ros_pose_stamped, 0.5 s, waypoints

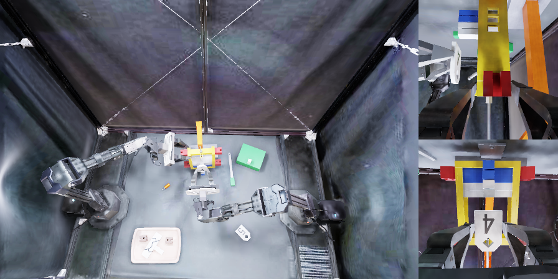R 151 9 143, 98 8 -17, -8 100 -3, 43. L 217 76 198, 7 -77 -64, 100 9 0, 42. Camera -241 -32 1236, 45 1 -89, 2 -100 0
right_pose: {position: {x: 0.1508, y: 0.0093, z: 0.1425}, orientation: {x: -0.041, y: 0.763, z: 0.015, w: 0.645}}
right_gripper: {position: 0.0434}
left_pose: {position: {x: 0.2168, y: 0.0760, z: 0.1981}, orientation: {x: 0.612, y: 0.667, z: -0.286, w: 0.314}}
left_gripper: {position: 0.0416}

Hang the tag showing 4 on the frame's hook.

right_pose: {position: {x: 0.1508, y: 0.0093, z: 0.1445}, orientation: {x: -0.038, y: 0.761, z: 0.016, w: 0.648}}
right_gripper: {position: 0.0371}
left_pose: {position: {x: 0.2173, y: 0.0764, z: 0.1976}, orientation: {x: 0.608, y: 0.670, z: -0.287, w: 0.314}}
left_gripper: {position: 0.0005}
